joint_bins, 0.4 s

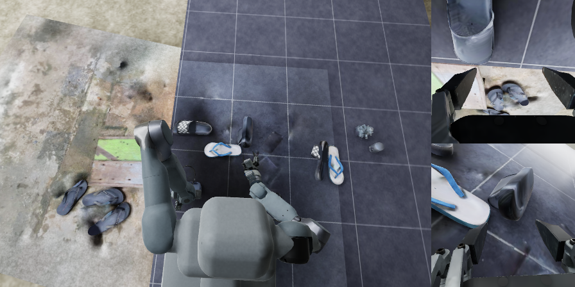R joints -63 57 -22 83 15 -7 29, 459 -156 97, 85 12 -51, 37 -82 43, 67. L joints -31 -76 138 -125 -100 29 -35, 150 264 172, -4 28 -96, -100 -10 2, 87. Camera 70 49 1541, 30 1 -95, 5 -100 1

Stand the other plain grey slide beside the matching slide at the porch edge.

145 144 127 97 127 135 118 168 128 128 128 128 128 128 128 219
